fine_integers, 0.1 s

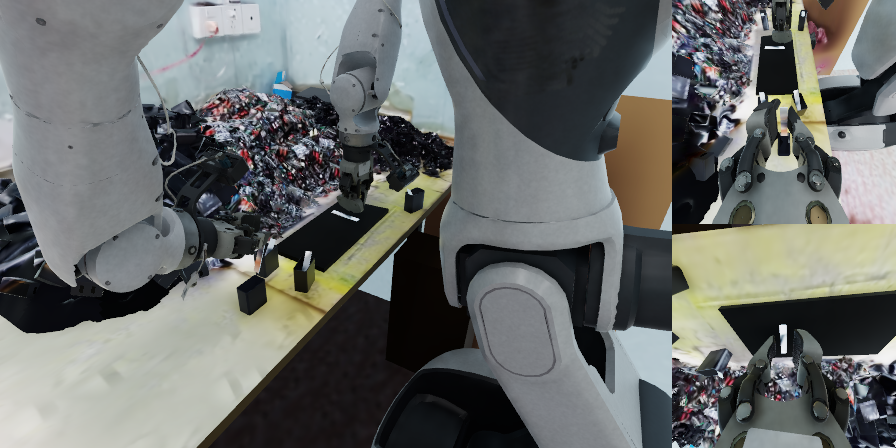R 275 -52 46, 0 0 -100, 9 100 0, 23. L 285 242 124, -4 -91 -42, -100 4 0, 9. Camera -111 654 472, 45 -73 -51, -85 -53 0
27517,-5152,4572,-1342,-31351,40,2346,28511,24175,12433,14851,-15486,9480,874

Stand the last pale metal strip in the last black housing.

27587,-5345,3855,-1224,-31362,42,2442,28609,25362,11397,14836,-15480,9491,0
